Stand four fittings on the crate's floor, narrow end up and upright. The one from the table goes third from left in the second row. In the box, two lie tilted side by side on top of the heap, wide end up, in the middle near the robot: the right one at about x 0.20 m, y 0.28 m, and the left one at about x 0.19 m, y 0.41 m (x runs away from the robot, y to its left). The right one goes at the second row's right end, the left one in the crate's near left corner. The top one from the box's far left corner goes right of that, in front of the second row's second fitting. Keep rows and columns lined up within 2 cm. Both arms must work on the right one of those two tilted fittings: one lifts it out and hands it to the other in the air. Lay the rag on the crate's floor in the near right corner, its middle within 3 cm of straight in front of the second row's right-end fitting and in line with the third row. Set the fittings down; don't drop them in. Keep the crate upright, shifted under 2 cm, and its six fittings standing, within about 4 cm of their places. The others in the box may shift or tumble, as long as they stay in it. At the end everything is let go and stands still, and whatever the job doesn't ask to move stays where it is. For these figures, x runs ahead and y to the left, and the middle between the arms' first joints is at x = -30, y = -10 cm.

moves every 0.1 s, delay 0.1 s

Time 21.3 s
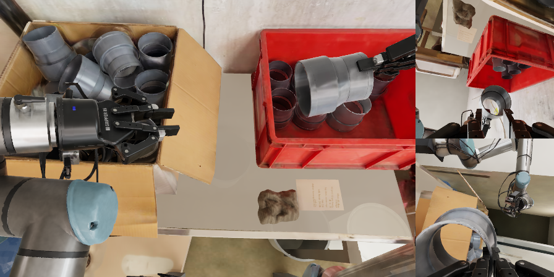C566 R575603333403524491478404486006 L482599302586545523470508595031

R582520546488521456493 L381522527477498519500
R582520546489521456493 L381523526477498519500
R582520546489521456493 L383525525477499519500
R582520546489521456493 L387525525478499519500
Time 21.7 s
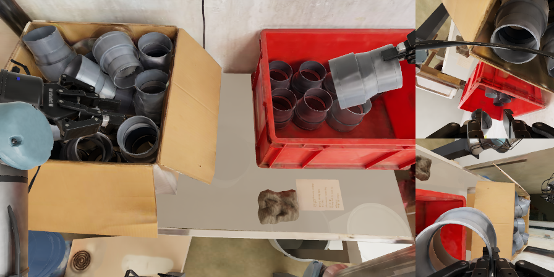C566 R594608343418557502443418501007 L454604310577562516465520591031

R583521547489521456493 L389527526478499519500
R583521547489521456493 L391528527478498519500
R585522548489521456493 L392529527478498519500
R587522549489520456493 L392530528479498519500
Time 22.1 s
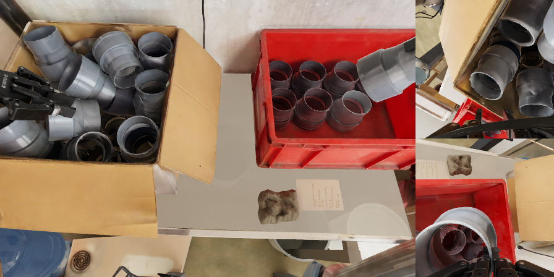C566 R614614354445583506419445519006 L427610316566575504460530586031

R587527548489520458493 L402535525479498518500
R586531548490519459493 L411540522480498518500
R574548541492516466493 L434548515481498517500
R562564535493513471493 L454554509482498516500
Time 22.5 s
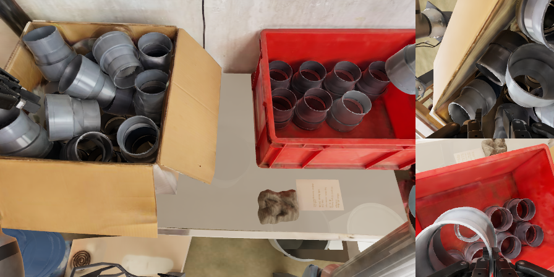C566 R635620365479598504410479537006 L403618322553584491453538579031

R543580525496509480493 L474549504486499513500
R527593516497505488493 L488542501489499510500
R515591509498503493493 L496530500493500506500
R507584503499501497493 L499519500496500504500
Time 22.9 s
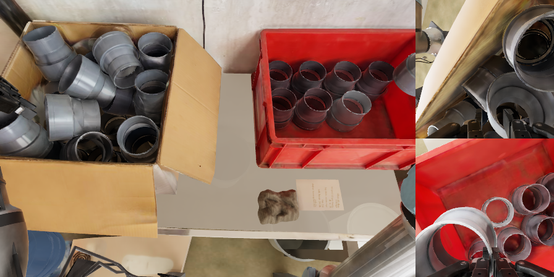C566 R647638372498600500411498545006 L395630324544588481447542574031

R503564500 L500511500497500502500
R501548499 L500506500
R501530499 L501503500
R501517500 L501503500
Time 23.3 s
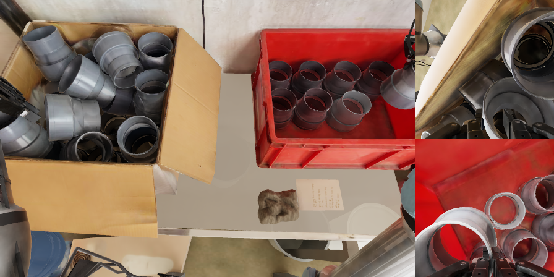C566 R648655373500600500411500546006 L395633324541589479446543573031

R501509500 L501502500
R501504500
hold
hold
